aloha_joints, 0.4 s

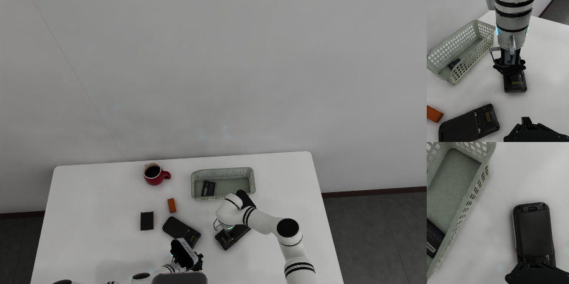R joints 74 107 27 47 84 -63 -69, 348 -77 31, 0 0 -100, -85 -52 0, 0. L joints -25 -92 -24 -122 -11 58 141, 243 27 91, 35 -46 -82, -80 -61 0, 0. Camera 71 -19 1275, 49 -1 -87, -3 -100 0
[-0.436, -1.600, -0.415, -2.128, -0.187, 1.009, 2.456, 0.00, 1.287, 1.863, 0.464, 0.828, 1.464, -1.097, -1.206, 0.00]

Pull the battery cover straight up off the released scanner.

[-0.436, -1.600, -0.415, -2.128, -0.187, 1.009, 2.456, 0.00, 1.263, 1.820, 0.474, 0.928, 1.419, -1.107, -1.154, 0.00]
